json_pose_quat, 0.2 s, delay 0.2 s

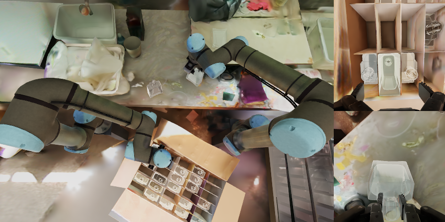R 322 -136 221, 23 -18 -96, 61 79 -1, 28. L -195 87 62, 4 18 -98, -91 42 4, 88. Camera -218 11 1063, 30 2 -96, 6 -100 0
{"right": {"position": [0.322, -0.136, 0.221], "rotation": [0.140, 0.317, 0.937, -0.051], "gripper": 0.028}, "left": {"position": [-0.195, 0.087, 0.062], "rotation": [0.065, -0.535, 0.840, 0.065], "gripper": 0.088}}

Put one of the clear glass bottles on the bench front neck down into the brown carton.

{"right": {"position": [0.322, -0.136, 0.226], "rotation": [0.141, 0.317, 0.937, -0.050], "gripper": 0.000}, "left": {"position": [-0.192, 0.076, 0.078], "rotation": [0.056, -0.543, 0.836, 0.059]}}
